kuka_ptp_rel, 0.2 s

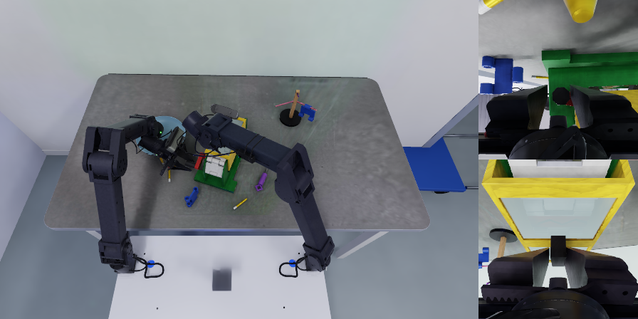R joints 49 126 111 -57 44 61, 408 -11 166, 66 -24 -71, 33 94 0, 16. L joints -7 124 84 -67 56 115, 330 121 68, -27 -80 -53, 94 -34 4, 27. Camera -166 -34 928, 52 -2 -85, -1 -100 2

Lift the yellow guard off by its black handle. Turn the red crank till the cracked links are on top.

R: PTP_REL {A1 0.15, A2 -0.64, A3 1.41, A4 1.20, A5 2.78, A6 0.10}
R: GRIP(0.5)
L: PTP_REL {A1 1.20, A2 0.48, A3 2.09, A4 -4.17, A5 -0.23, A6 2.75}
L: GRIP(44.8)
